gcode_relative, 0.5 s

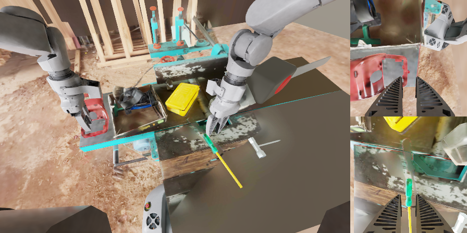R 356 -131 82, -19 11 -97, 40 -90 -18, 37. L 399 403 92, -14 11 -98, -95 -29 11, 35. Base. Head 0 54. Camera 58 26 599, 59 0 -80, -2 -100 -2

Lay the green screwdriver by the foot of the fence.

T1 G91 G1 X0.0 Y0.0 Z0.0 A0.0 B0.0 C0.0 S37.4
T2 G91 G1 X0.7 Y0.5 Z14.7 A0.0 B-0.2 C0.0 S35.2
